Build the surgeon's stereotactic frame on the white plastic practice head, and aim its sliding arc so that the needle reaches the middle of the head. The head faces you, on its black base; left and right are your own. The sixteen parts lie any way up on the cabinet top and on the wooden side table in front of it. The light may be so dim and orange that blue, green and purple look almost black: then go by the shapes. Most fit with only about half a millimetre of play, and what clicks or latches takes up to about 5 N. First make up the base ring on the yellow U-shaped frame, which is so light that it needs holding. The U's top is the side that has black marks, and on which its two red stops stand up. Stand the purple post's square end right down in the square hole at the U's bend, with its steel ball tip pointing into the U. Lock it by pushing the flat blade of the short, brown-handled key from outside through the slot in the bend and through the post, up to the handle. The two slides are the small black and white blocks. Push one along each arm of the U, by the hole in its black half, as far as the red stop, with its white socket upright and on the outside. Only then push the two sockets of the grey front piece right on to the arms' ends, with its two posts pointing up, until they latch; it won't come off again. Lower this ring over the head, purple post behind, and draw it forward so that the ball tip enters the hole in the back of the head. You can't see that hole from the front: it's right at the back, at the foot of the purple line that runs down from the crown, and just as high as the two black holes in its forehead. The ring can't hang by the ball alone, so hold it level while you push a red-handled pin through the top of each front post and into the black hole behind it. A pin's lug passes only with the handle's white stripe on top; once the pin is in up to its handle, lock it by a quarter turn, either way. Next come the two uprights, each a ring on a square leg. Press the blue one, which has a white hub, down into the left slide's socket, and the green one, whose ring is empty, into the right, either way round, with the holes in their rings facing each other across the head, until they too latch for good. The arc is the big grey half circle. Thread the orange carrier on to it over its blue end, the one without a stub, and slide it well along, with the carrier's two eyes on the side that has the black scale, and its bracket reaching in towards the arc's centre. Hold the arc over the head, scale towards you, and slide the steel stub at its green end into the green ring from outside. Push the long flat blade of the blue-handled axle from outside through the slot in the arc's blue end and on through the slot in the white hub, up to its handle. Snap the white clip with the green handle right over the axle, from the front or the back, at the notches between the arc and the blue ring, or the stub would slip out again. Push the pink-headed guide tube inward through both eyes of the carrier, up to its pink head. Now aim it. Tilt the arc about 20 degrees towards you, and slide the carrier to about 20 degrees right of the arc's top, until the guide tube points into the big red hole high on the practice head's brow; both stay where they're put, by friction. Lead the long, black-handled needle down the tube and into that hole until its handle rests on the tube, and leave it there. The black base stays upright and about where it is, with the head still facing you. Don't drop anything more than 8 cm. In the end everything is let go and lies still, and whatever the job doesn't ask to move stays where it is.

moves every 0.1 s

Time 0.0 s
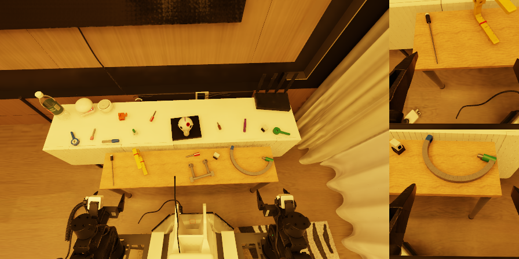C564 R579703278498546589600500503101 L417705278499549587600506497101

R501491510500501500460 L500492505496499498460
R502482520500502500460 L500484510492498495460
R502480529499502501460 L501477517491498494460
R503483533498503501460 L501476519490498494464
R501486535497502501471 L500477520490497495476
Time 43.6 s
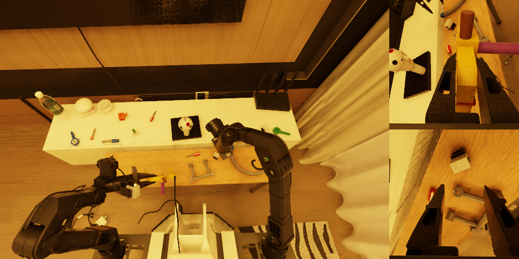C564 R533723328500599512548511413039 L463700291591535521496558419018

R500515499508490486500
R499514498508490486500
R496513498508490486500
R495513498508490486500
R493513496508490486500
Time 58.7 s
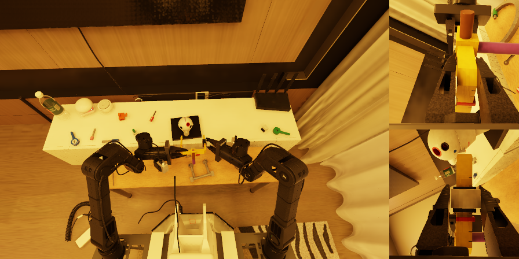C564 R517709335428532562499589454028 L495703321600500504502589455018

R500496493
R500496494
R500497495
R499497495
R499498496
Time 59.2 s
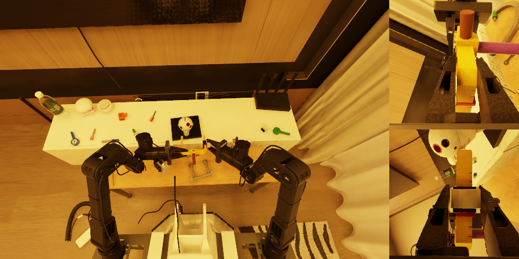C564 R517708334429532563499589454028 L495702320600499503502589455018

R499498497
R500499499 L501500499500500500490
R501500500500500500500 L502498497500501499490
L501498497
L501499497
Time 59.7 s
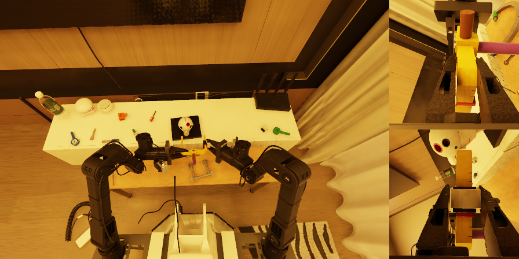C564 R517708333429532563499589454028 L495702320600499503502589455018

L501499497
L501499498
L501499498
L501499498
L501499498
L501499498
L501499498
hold
R500500500500500500514
R500500500500500500513
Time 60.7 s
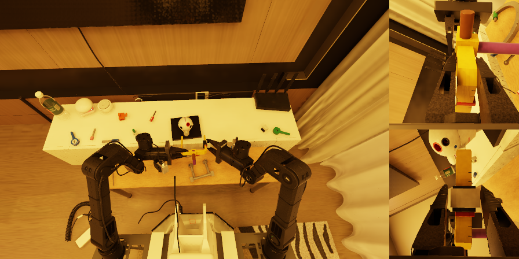C564 R517708333429532562499589454036 L495702320600499503502589455018

R500500501500500500508
hold
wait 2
R505498496
R510495491
R520494488500502498500
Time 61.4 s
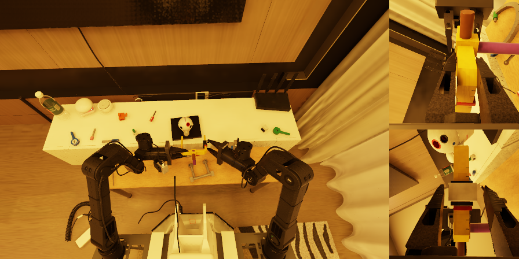C564 R519708331428533562500588453040 L495702319600499502502589455018

R527493488501503497500
R528502503500507492500 L500501503496499501490
R527512518500511487500 L500501505491498502490
R517511517500508491500 L500501505493499502490
R515513518499507490500 L500498508492498502490
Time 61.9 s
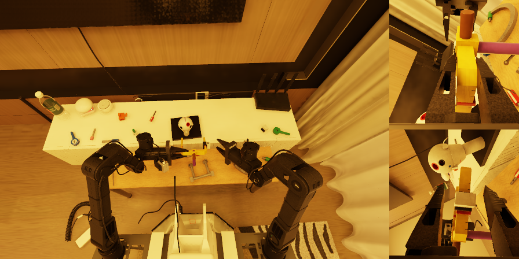C564 R529709333439540569505588453040 L495704320600501503501585447018

R519520522498509486500 L500498511487496502490
R514515517498507490500 L499497509491497502490
R514516517498507490500 L499497508490497502490
R520521521497509486500 L499498511486496503490
R514516516498506490500 L499497509491497502490
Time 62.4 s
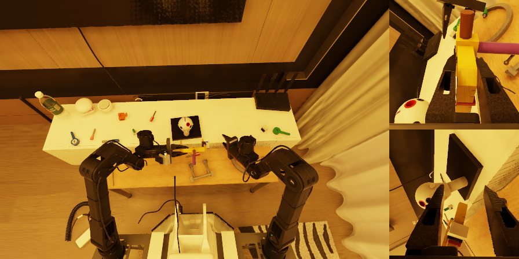C564 R538717342460553575517584449040 L495704324599507508500569428018

R515516515498505489500 L499497509491497501490
R521519518497508485500 L498499510486495502490
R525521521496510483500 L497500511484494503490
R525522520496509483500 L497498511484494503490
R526521519495508483500 L497498511484494503490
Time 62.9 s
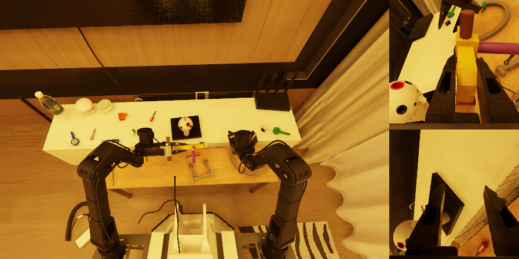C564 R548725351485563576530576443040 L494706328598515513504546411018

R527520517495508482500 L497498511484494503490
R528518516495508482500 L496498511483494502490
R527517515495507483500 L495498511484494502490
R528516513494507483500 L495498510484493503490
R528515512494507482500 L495498509484493503490
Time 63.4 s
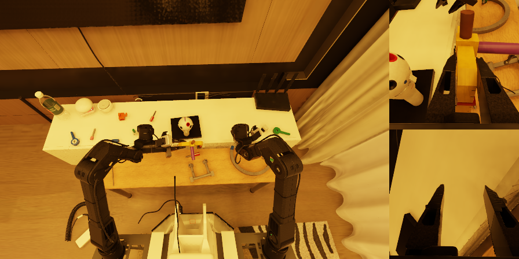C564 R562731358516568571544560433040 L492707332595525517513515402018

R528514511493507482500 L495498509484493502490
R527513510493506483500 L495498509484492502490
R528512508493506482500 L494499508485492502490
R528511507493506482500 L493498508485492502490
R528510506492506483500 L493498508484492502490
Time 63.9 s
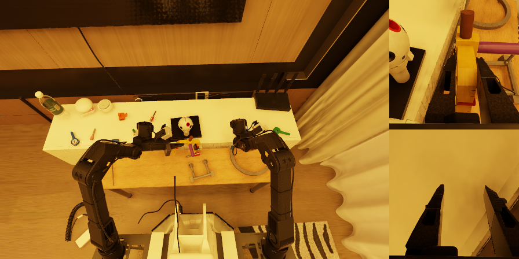C564 R575734362544566561551538423040 L490709335592535520527486405018

R528509506492506483500 L493498507484491502490
R528507505492506482500 L493498506485491502490
R527507505491506483500 L492499506485491502490
R528507504491506483500 L492499506485491503490
R529506504491505483500 L491498506486491503490
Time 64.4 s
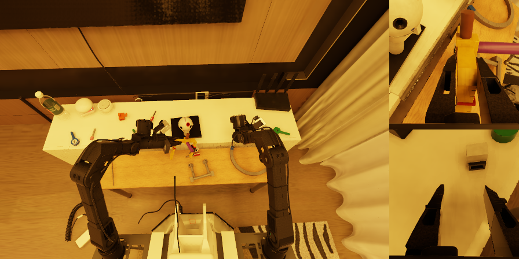C564 R588735365568556548551512415040 L486710337586545522542460419018

R527508504492504486500 L492497505486490502490
R525509504493504489500 L491498505485489502490
R516508502496503494500 L491499504485490502490
R508506500498501498500 L490499504486490502490
R502504499 L490498504486489502490
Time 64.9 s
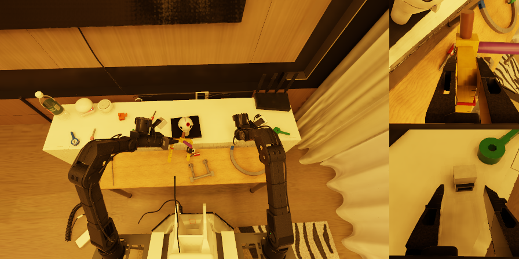C564 R595737366576550542548500412040 L482712338580555523557442442018

R502502499 L490498503486489502490
R502501500 L490498502487489502490
R502501500 L489499502487488502490
R501502499 L488499502487488503490
R501502499 L488498502486488503490
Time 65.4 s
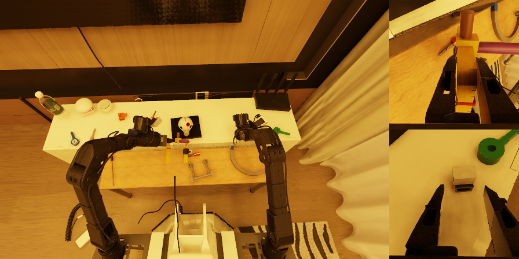C564 R596737366576550541548499412040 L477713338572565523569433473018

L489498501487488502490
L489498501488487502490
L488498500487487503490
L487498500487487503490
L487498500488487503490
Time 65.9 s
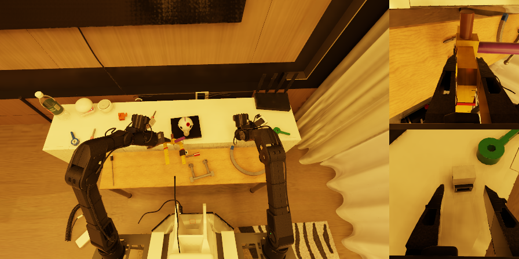C564 R596737366576550541548499412040 L471714337564574522575434507018

L487498499489487503490
L487498499489486503490
L487498499489486503490
L487498498489486503490
L486498498489486503490
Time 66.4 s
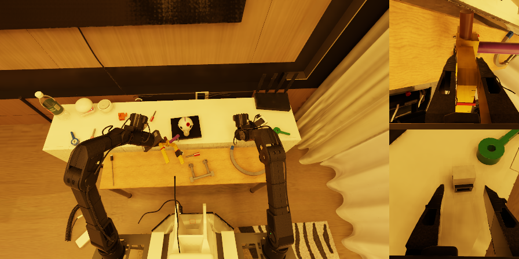C564 R596737366576550541548499412040 L465715335554582519572443539018

L486498497489485504490
L486497497490485504490
L486497497490486504490
L486497497491486504490
L491497499495491502490
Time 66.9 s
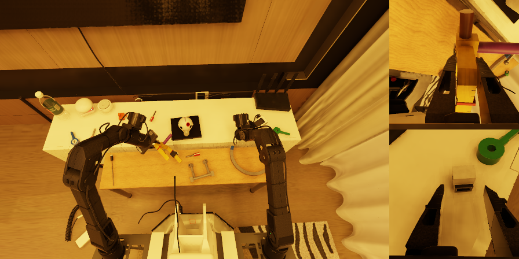C564 R596737366576550541548499412040 L459715333544588516562457566018

L493497498496493502490
L492497498495492502490
L491497498495491502490
L492497499496493502490
L492497499497493503490
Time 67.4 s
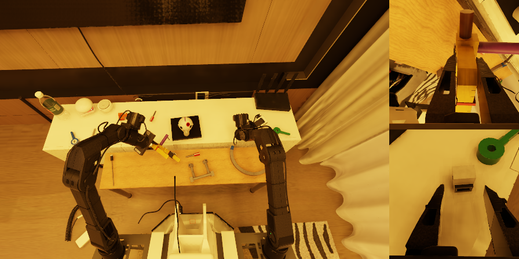C564 R596737366576550541548499412040 L456715332540591513555465576018

L492498499496492503490
L494498498497495502490
L497497500
L498498501
L499498501
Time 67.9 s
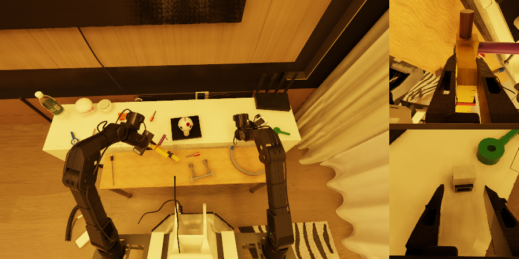C564 R596737366576550541548499412040 L454715332537592512550469581018

L498498500
L499498500
hold
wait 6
R507504504500496499500
R513508506501492499500
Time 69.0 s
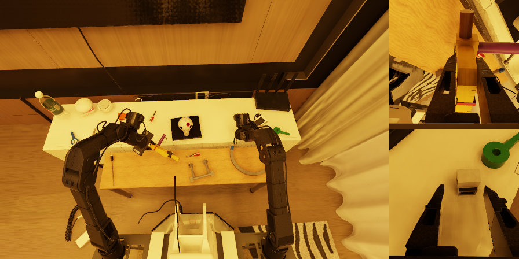C564 R597738368574549545552499415040 L454715332536592513550469581018

R513507502501495500500
R511506500500497500500
R509506504501497500500
R509507503501498500500
R508507502
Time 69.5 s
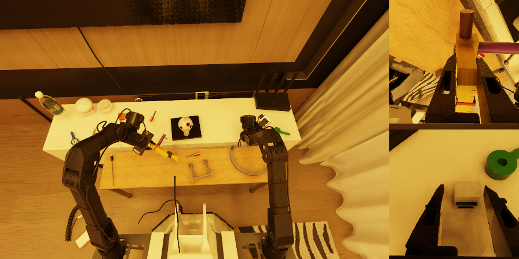C564 R602740370572548550557501418040 L454715332536592513550469581018

R506506502
R506504504
R505503504
R505503504
R505504503
